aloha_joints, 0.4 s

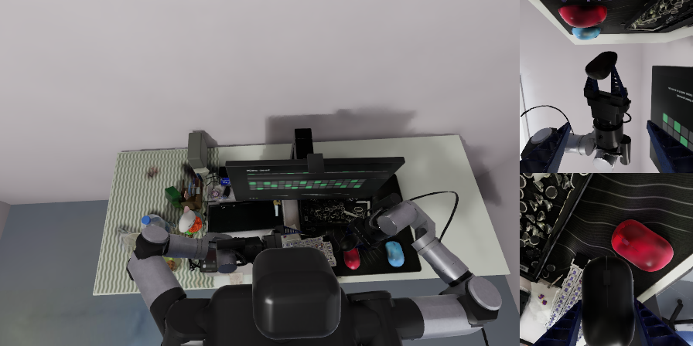R joints -7 -78 10 -117 -87 78 -8, 249 -313 135, -1 22 -98, -81 -57 -12, 52. L joints -64 50 -102 -112 73 -23 -68, 239 -113 187, 9 -97 -24, 100 9 1, 81. Camera 59 27 1268, 40 0 -92, -5 -100 -2
[-1.110, 0.869, -1.787, -1.958, 1.278, -0.409, -1.180, 0.78, -0.121, -1.354, 0.169, -2.043, -1.519, 1.368, -0.137, 0.50]

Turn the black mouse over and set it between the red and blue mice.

[-1.073, 0.891, -1.746, -1.968, 1.208, -0.376, -1.225, 0.79, 0.071, -1.428, 0.107, -2.108, -1.402, 1.247, -0.425, 0.11]
